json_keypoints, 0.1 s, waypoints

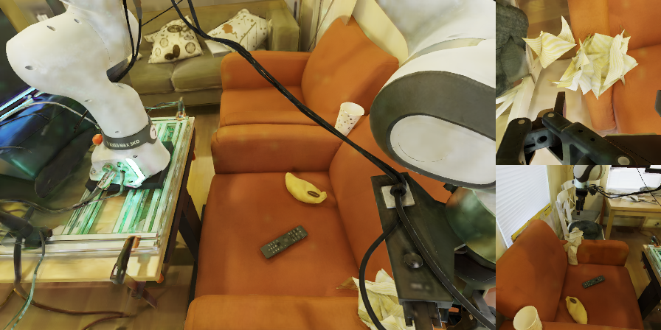R 555 -383 438, 2 0 -100, 15 99 1, 88. Camera 328 -497 827, -4 69 -72, 100 0 -6
{"arm": {"points": [551.6, -383.1, 558.2, 546.2, -436.2, 437.8, 562.8, -329.3, 438.6]}}

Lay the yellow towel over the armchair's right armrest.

{"arm": {"points": [533.6, -364.6, 577.8, 524.4, -417.6, 457.7, 543.0, -311.0, 458.0]}}
